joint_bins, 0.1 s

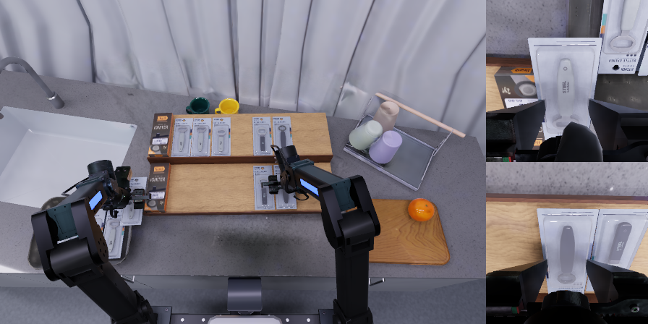R joints 16 123 73 -24 3 15, 411 -132 73, 26 2 -97, -4 100 1, 52. L joints 21 107 57 -26 7 17, 340 366 110, 25 0 -97, -5 100 -1, 49. Camera -5 -6 1035, 47 2 -88, 1 -100 -1

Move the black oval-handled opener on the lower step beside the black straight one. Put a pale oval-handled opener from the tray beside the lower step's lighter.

128 129 128 129 128 128 33 119 129 129 129 125 121 20
